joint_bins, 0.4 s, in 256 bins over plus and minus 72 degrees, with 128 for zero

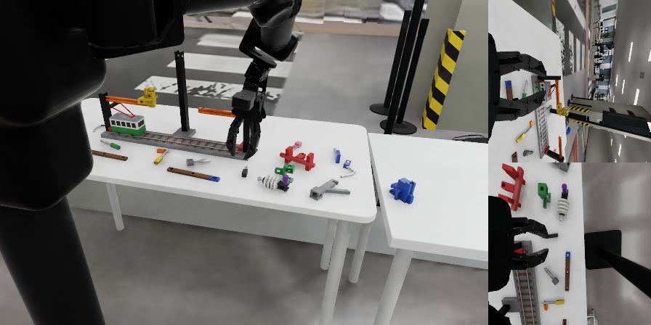R joints 88 -147 -43 -53 27 -60 18, 458 -278 65, -12 17 -98, 11 98 16, 29. L joints 20 82 -35 -124 57 -24 30, 443 275 205, 93 -24 -26, -25 -97 0, 36. Camera -420 -484 559, 84 19 -50, 22 -98 1

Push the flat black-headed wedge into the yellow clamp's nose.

123 120 136 120 142 132 126 88 128 128 128 128 128 128 128 110
